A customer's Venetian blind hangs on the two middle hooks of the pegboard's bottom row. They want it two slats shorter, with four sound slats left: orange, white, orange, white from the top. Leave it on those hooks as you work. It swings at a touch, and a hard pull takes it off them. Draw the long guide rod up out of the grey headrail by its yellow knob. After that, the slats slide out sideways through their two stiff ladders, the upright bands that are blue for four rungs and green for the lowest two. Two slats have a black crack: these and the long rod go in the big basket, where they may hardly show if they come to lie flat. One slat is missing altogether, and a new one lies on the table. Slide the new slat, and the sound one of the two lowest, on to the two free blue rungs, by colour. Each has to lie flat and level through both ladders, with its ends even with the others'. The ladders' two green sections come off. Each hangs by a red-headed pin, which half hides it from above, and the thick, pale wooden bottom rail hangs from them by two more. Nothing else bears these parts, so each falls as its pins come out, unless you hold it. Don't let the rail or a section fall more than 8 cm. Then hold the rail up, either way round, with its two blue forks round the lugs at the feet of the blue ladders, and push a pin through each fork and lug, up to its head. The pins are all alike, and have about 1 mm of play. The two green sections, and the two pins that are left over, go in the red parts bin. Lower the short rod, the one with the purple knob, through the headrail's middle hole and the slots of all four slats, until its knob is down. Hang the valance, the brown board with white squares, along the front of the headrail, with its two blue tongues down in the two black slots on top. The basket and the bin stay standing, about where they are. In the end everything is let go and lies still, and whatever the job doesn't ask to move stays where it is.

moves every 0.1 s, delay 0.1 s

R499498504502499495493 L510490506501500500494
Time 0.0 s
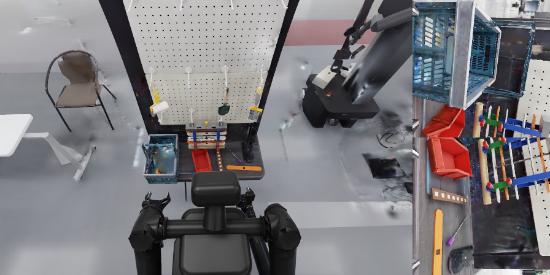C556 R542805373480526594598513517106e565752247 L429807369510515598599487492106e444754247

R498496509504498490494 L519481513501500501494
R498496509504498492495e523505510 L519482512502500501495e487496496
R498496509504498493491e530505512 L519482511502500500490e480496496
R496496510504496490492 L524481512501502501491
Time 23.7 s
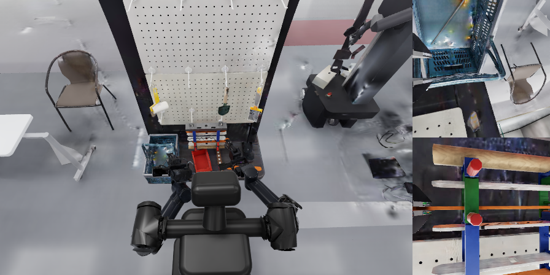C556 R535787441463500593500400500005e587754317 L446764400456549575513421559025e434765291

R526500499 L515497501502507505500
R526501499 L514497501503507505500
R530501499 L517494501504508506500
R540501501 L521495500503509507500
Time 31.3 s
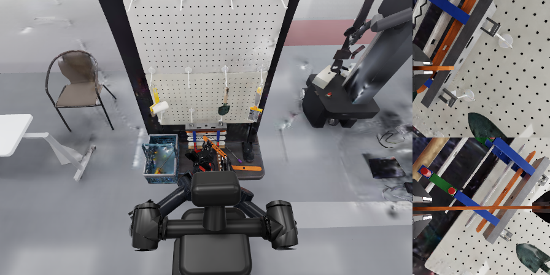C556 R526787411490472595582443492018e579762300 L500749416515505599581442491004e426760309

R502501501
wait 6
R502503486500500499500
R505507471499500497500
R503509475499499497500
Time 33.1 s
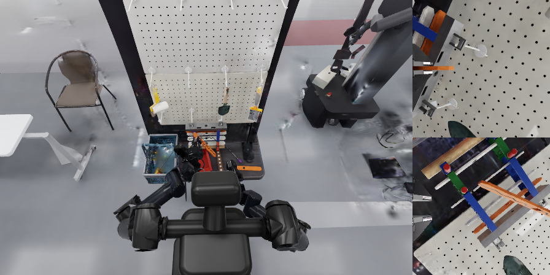C556 R533787405479478595561421495019e593757294 L484738415513507599586450492004e410753309

R506496502499499489500 L469497496499497502496
R509495503500499488500 L462497495499496502496
R505497501500499493500 L474498497500497502496e486494486
R505497501499499492496 L474502496500497501496e487494484
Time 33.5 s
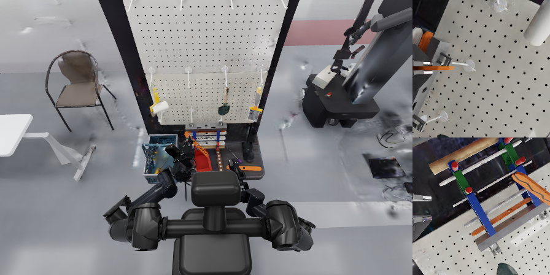C556 R536786406475482595549413496019e598755294 L472737413510508599588452496004e402748305

R506495503499498489500 L468504494499496500496
R508494503500498488500 L462504493498496501496
R505496502500499492500 L474503495499497501496
R503496502500499492500 L474502495500497501496
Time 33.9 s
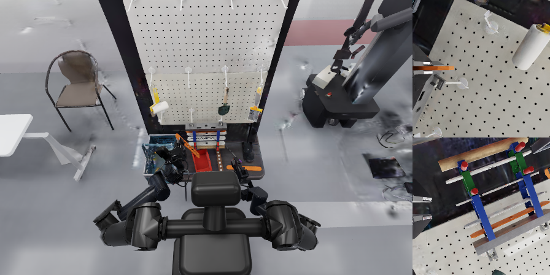C556 R539784407471486595536407498016e602752295 L461738411505509599588452500004e395744299

R504495504499498490500 L469503494499497501496
R507494505499498488500 L462504494499496502496
R504495503500499492500 L474503495499497501496e489489486
R502496504500499492500 L475504495499497501496e490489486
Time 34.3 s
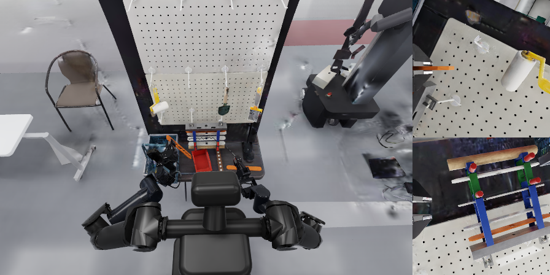C556 R542782409467491594523403499016e606749296 L449739409501510599588453504004e388737294

R501496507500498490500 L469504494499496501496
R503493510500498488500 L462505493499496501496
R501495506500499492500 L475504495
R497496508500500494500 L475506495498496501496
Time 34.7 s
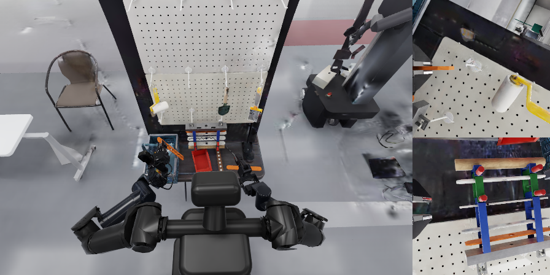C556 R543781412465496593509400500016e608748299 L437739407496511599588454508004e383730289

R492498512499499494500 L468507494499495501496
R490495517500499494500 L462508493499494501496
R494497512500499496500 L475509495498496501496
R490499512 L479515495499493499496e504506489
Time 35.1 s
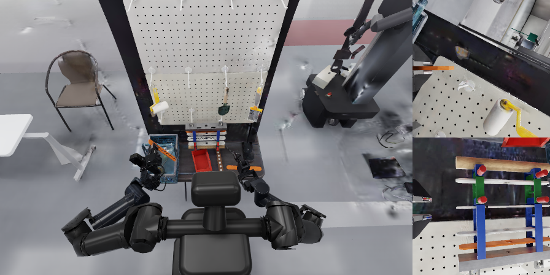C556 R540780418464500593501400500016e606748303 L425742404489512599587454515004e381725285

R484501515 L475520495500489497496e511520486
R481499517 L471525494500488496496
R480499519 L477528495500486495496
R478500522 L482534496500484493496
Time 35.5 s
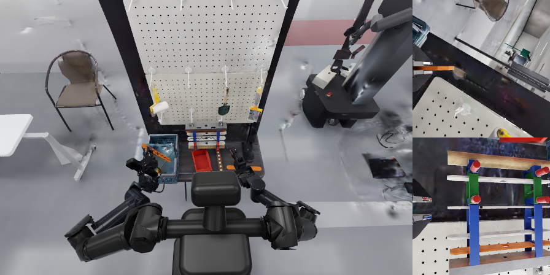C556 R535780424464500593500400501016e602750307 L416750402474512596582451528004e385731282

R482499516 L491525498501489494496
R486499513 L494525499502488494496
R487501513 L493530499502484493496
R488500509 L497526500501489494496
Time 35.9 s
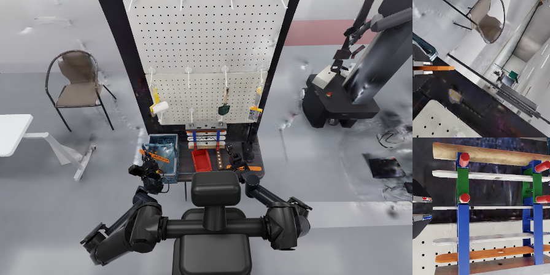C556 R528780430463500593501400501016e596752312 L412762401457513590571444542004e396744280

R494499503e493504500 L497524500502489494496
R498500500 L494530499502485493496
R500502499 L498527499500489494496
R499502499 L499522501501489493496e537521505
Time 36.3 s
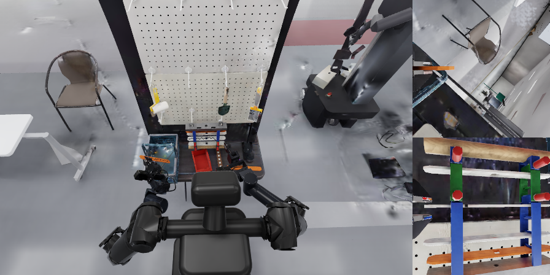C556 R527779431463500593501400500016e594753313 L411772401445515582559438551004e411756282

R498502498 L496525501501485492496e545523509
R499501499 L498531501500482489496
L499526503500482488496
L501521505500483487496
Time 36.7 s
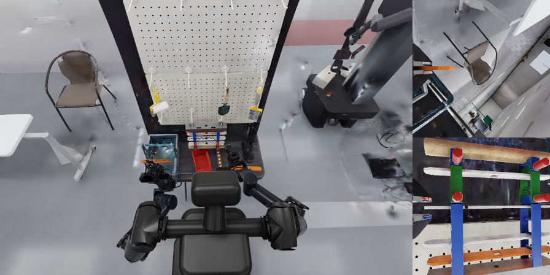C556 R527780431463500593501400500016e594753313 L409783401430522568539431562004e425763286

L502519505499484487496
L503517505499485487496e521503530
L503516506499485487496e516500533
L504513509499486488496
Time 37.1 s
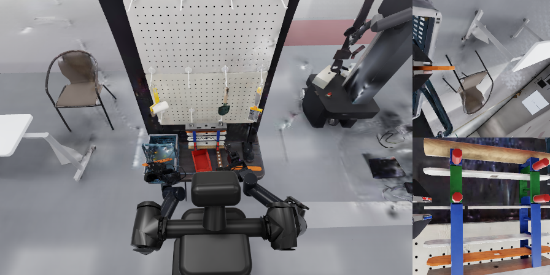C556 R527780431463500593501400501016e594753313 L409791401422537551511428569004e437765297

L506513508500485487496
L505514506499485486496
L505514506499485486496e512492535
L504513507499485486496e508490536
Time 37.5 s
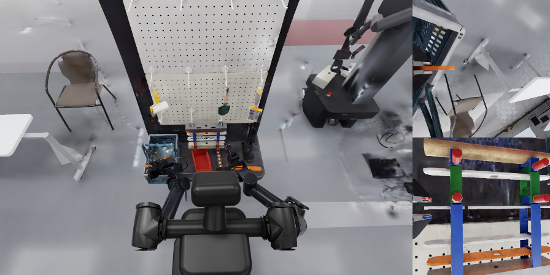C556 R527780431463500593501400501016e594753313 L411798402422553533481430569004e445763309

L504511510499487487496
L505514508500487485496
L505517506500488484496
L505517506501490483496e500490523
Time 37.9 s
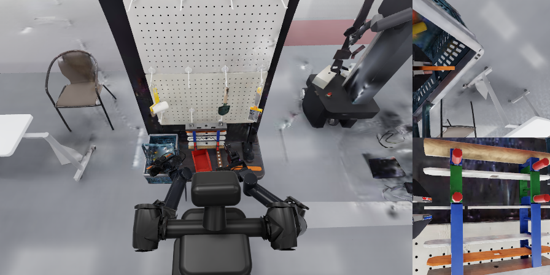C556 R527780431463500593501400501016e594753313 L413805405430569519456438564004e448760320

L503517506502491483496e494491519
L501517506502493484496
L501518505503494483496
L501519503503495482496
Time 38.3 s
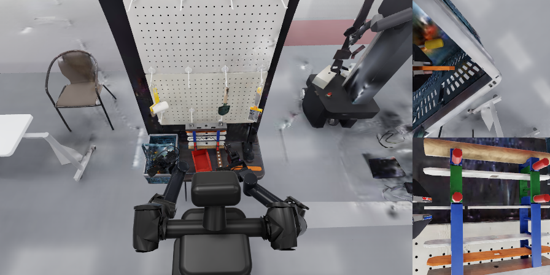C556 R527780431463500593501400501016e594753313 L414813407447584514435450557004e447757325

L502517502503495484496e487499502
L501513500502496489496e485498503
L497507503501498493496
L499506504502498492496
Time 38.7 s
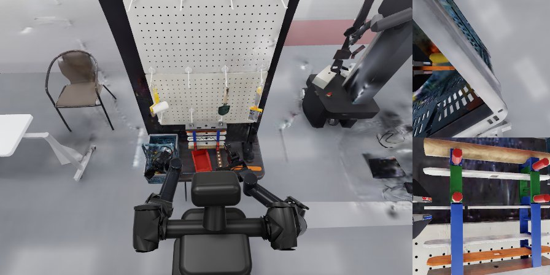C556 R527780431463500593501400501016e594753313 L415819407463592515424461552004e444757325

L499506502502498493496
L500507500501498494496e489499501
L501507499500498495496e487498501
L497503502501499496496
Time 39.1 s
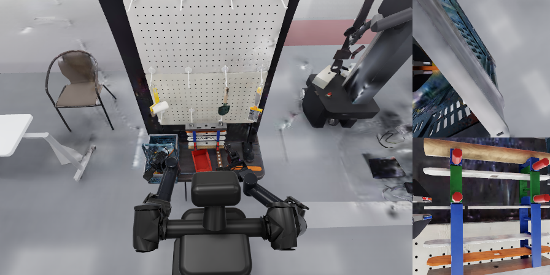C556 R527780431463500593501400501016e594753313 L415823407471595515419468549004e441757325

L499504503502499494496
L499504501501499496496
L499502499500499499518
L500501500500500500518e495499501
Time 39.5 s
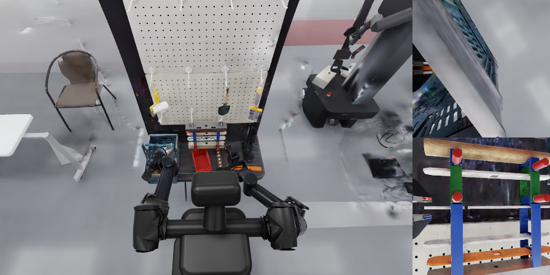C556 R527780431463500593501400501016e594753313 L415823408476596516417471548006e439756325

L501501500500500499515e495499501
hold
hold
hold
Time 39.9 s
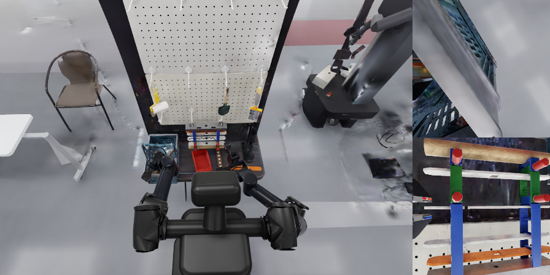C556 R527780431463500593501400501016e594753313 L415824408476596516417471548021e438756325

hold
hold
hold
hold
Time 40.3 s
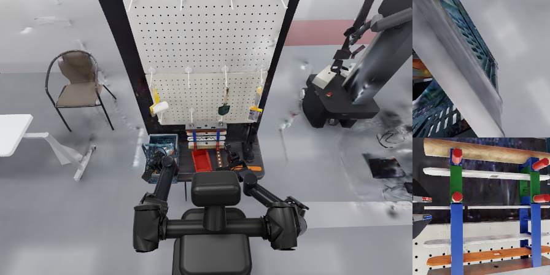C556 R527780431463500593501400501016e594753313 L415824408477596516417472548021e438756326

hold
hold
hold
hold
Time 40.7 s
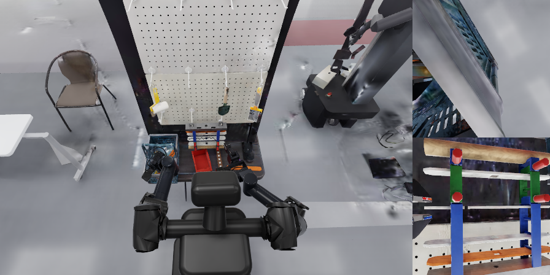C556 R527780431463500593501400501016e593753313 L415824408477596516417472548021e438756325

hold
hold
R496500510 L502485500501503504500
R492501520 L505470500503507507500
R493498521 L505474500503507506500
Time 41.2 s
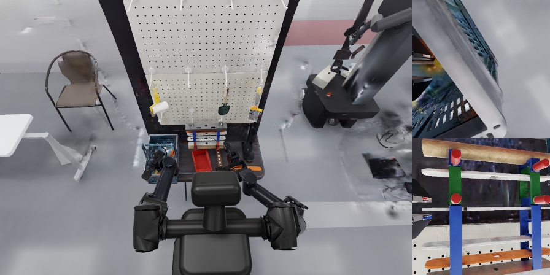C556 R525780434463501593501400501016e592753315 L416817409473594519420467550021e436757324

R496498516 L504476498503507505500
R497499513 L505470498503508507500
R496499512 L506465499504509508500
R497499509 L505477499502506505500
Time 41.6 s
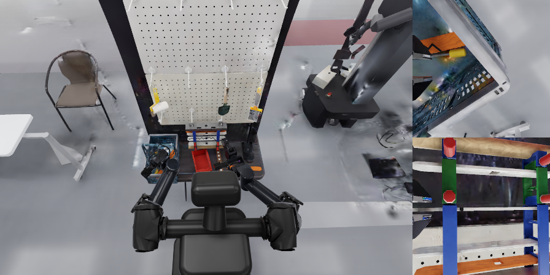C556 R524780440463501593501400501016e588753319 L418805408467590527429457557021e431757321

R499499505501500499484 L504476499502506505500
R500499502501500499484 L505469499503508507500
R500499501500500500492 L506464500504509508500
L504477500503506506500e532517479
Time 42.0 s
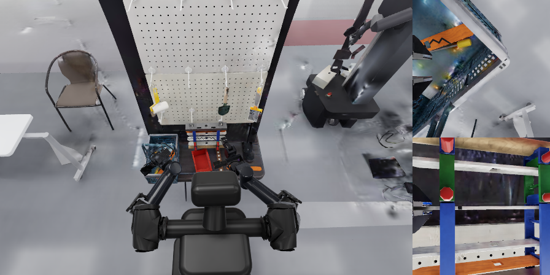C556 R523780441463500593500400500005e587753321 L419790410459584536443446562021e429758318

L511488489501504502500
L512477491503509507500
L513479493504509505500e505506482
L514481490505510507500e492504481
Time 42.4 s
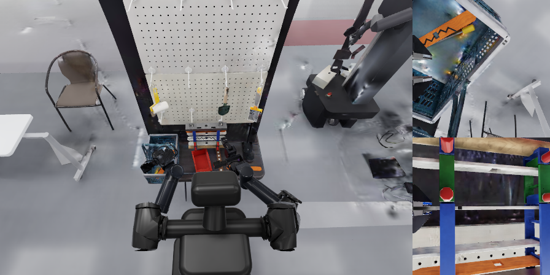C556 R523780441463500593500400500004e587753321 L424783408458580543452440564021e437763309

L518476489506513511500
L521479487506514512500
L519485487505513511500
L514491490503509508500
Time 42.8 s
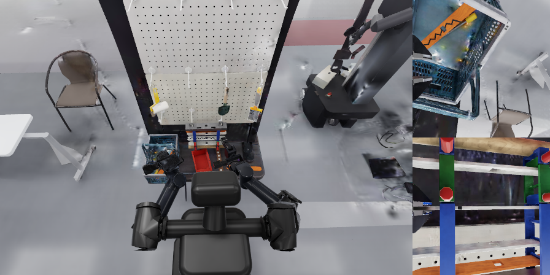C556 R523780441463500593500400500004e587753321 L432773403456568559476428565021e433764301

L512493492503507506500e499502483
L510493493503507505500e501502483
L510496492502506504500
L507496494502505504500
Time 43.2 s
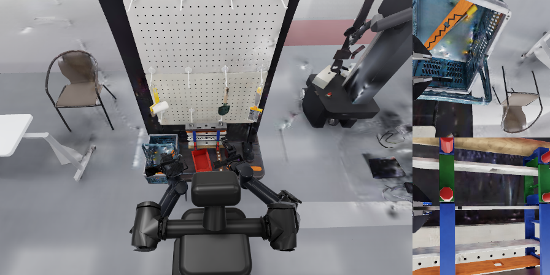C556 R523780441463500593500400500004e587753321 L436770401457562566487424563021e431764297

L506497495501504503500
L504498496501502502500
L504498497501502502500
L505498497501503503500
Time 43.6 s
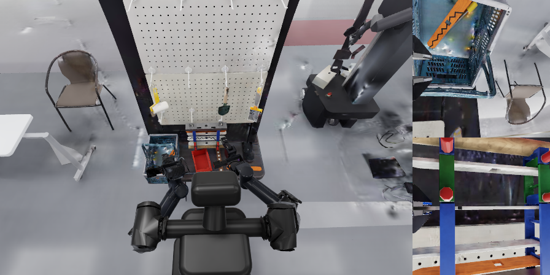C556 R523780441463500593500400500004e587753321 L437768400457560568491422562021e431764294

L505497496501504503500e503501490
L504498497501503502500e505502490
L501501497
hold
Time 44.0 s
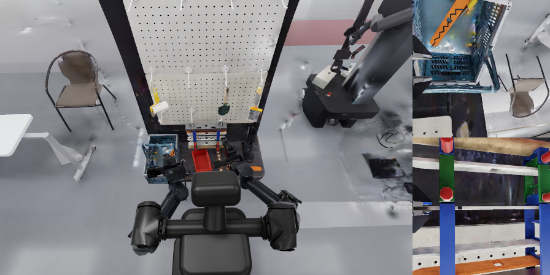C556 R523780441463500593500400500004e587753321 L439767400458557571496421562021e431764292

hold
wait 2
R512498500 L509497500501504504500
R525497500 L519494501503508507500
R537497501 L523494501504509508500
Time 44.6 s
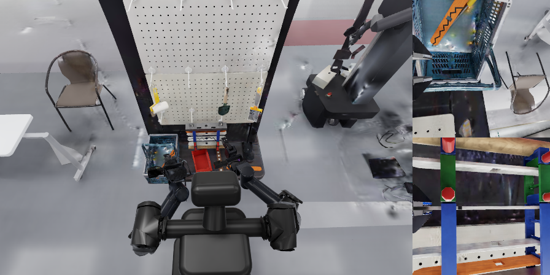C556 R527780441463501593500400501004e590752320 L442766400459554574503420560021e431764291

R540497501 L521495501504509507500
R540497501 L521495501504509507500
R528497501 L514497500502506505500
R528497501 L515497500502506505500
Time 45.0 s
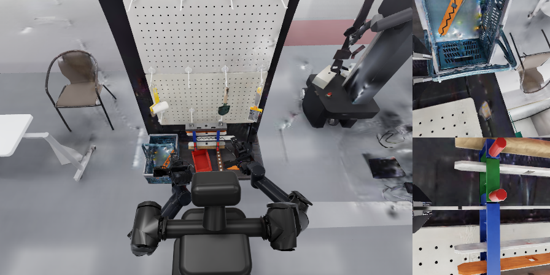C556 R541780441463501593500400501005e598749318 L450764400463546581517418555021e429764291

R532498501 L518495501503508507500
R542498502 L521494501504509508500
R529497502 L514495501503506505500e499500498
R529497502 L514496501503506505500
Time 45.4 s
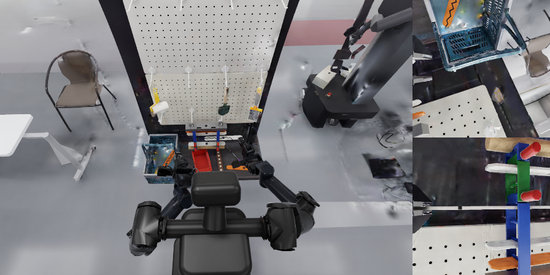C556 R553780441463501593500400501005e603745317 L457761401468539586529418548021e428764290

R532497501 L517495501503507506500
R542497502 L521496500503508507500
R529497502 L514496501503506505500
R529497502 L514497501503506505500
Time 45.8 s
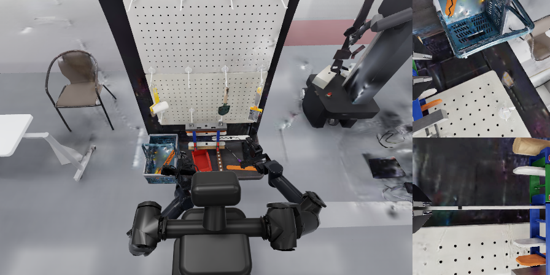C556 R565780441463501593500400501005e608742316 L463759401473533591540418541021e427763291

R533496501 L518495501503508507500
R542496502 L521494501504509508500
R529496502 L514495501503506505500
R516495488 L514496501503506505500
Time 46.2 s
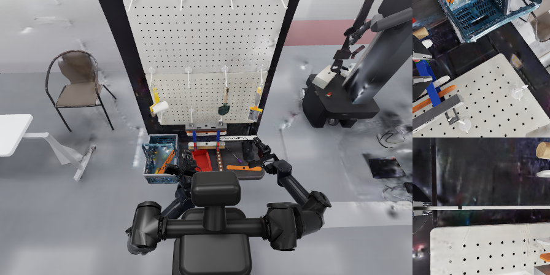C556 R577781441463502593500400502005e612739314 L470757402480526594551420533021e426763292

R508494472 L519495502504508507500
R508498463 L522494502504509509500
R504499477e509498479 L513496501502505505500
R496499478501500503496e504501480 L512496501503505505500
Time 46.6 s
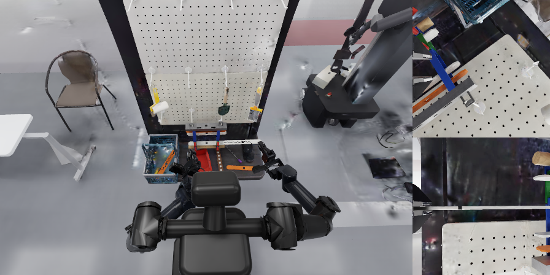C556 R580780431463502593500400502005e617736307 L477755402487521597560424524021e424762294

R490498472502501506496 L518495501504508507500
R487501464501501506496 L522494502504509508500
R493500477501500504496 L513496502503505505500
R484501487501501508496 L515495502503507506500
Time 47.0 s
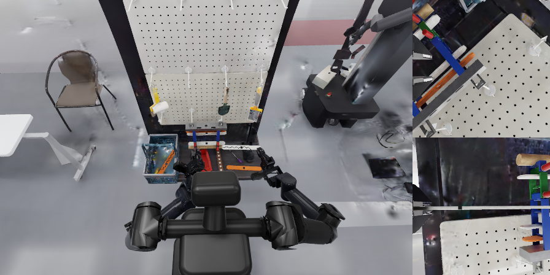C556 R576781420464498593507400501005e618738299 L484753403495515599568428514021e423762297

R474500491501502514496 L523493501505510509500
R473501491501501513496 L520493501504508507500
R474502494502502513496 L519494502504508507500
R469502496502503516496 L523493502505510509500
